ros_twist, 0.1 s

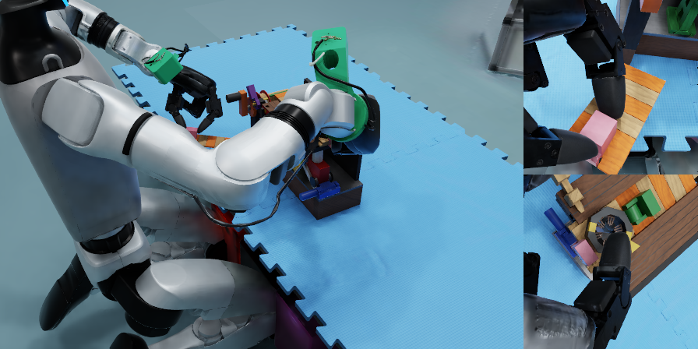R 353 -125 217, -19 82 -54, 97 9 -21, 58, tips 2 50 128, -1 119 121, -42 46 51. L 229 102 108, -43 -51 -75, -83 55 11, 21, tips -4 -75 127, -6 -103 123, -46 -48 60. Camera -94 -681 655, 41 67 -62, 85 -53 0

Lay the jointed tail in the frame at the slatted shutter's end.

right_twist: {linear: {x: -0.046, y: -0.031, z: 0.003}, angular: {x: 0.45, y: 0.04, z: 0.18}}
right_gripper: {position: 0.065}
right_thumb: {thumb_x: 0.000, thumb_y: 0.000, thumb_z: 0.000}
right_index: {index_x: 0.000, index_y: 0.000, index_z: 0.000}
right_middle: {middle_x: 0.000, middle_y: 0.000, middle_z: 0.000}
left_twist: {linear: {x: -0.045, y: -0.061, z: 0.051}, angular: {x: -0.09, y: -0.09, z: -0.36}}
left_gripper: {position: 0.000}
left_thumb: {thumb_x: 0.000, thumb_y: 0.000, thumb_z: 0.000}
left_index: {index_x: 0.000, index_y: 0.000, index_z: 0.000}
left_middle: {middle_x: 0.000, middle_y: 0.000, middle_z: 0.000}
